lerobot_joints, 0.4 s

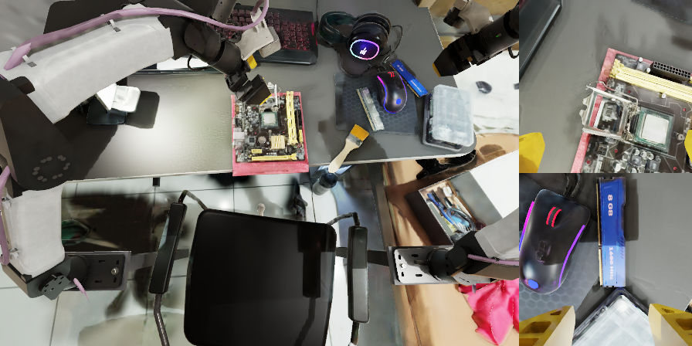R joints -9 120 105 -64 -9 -37, 448 -449 109, 22 12 -97, 48 -88 0, 50. L joints -37 136 120 -42 26 24, 423 -4 99, 13 -63 -76, -94 -32 11, 94. Camera 58 2 552, 28 -1 -96, -2 -100 0
{"right_j1.pos": -9.5, "right_j2.pos": 119.6, "right_j3.pos": 105.1, "right_j4.pos": -63.8, "right_j5.pos": -9.0, "right_j6.pos": -37.5, "right_grip.pos": 53, "left_j1.pos": -36.7, "left_j2.pos": 136.5, "left_j3.pos": 120.2, "left_j4.pos": -41.6, "left_j5.pos": 25.6, "left_j6.pos": 24.4, "left_grip.pos": 100}

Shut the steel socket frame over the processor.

{"right_j1.pos": -9.5, "right_j2.pos": 119.6, "right_j3.pos": 105.1, "right_j4.pos": -63.8, "right_j5.pos": -9.0, "right_j6.pos": -37.5, "right_grip.pos": 52, "left_j1.pos": -36.9, "left_j2.pos": 137.4, "left_j3.pos": 121.3, "left_j4.pos": -42.8, "left_j5.pos": 27.4, "left_j6.pos": 25.5, "left_grip.pos": 100}
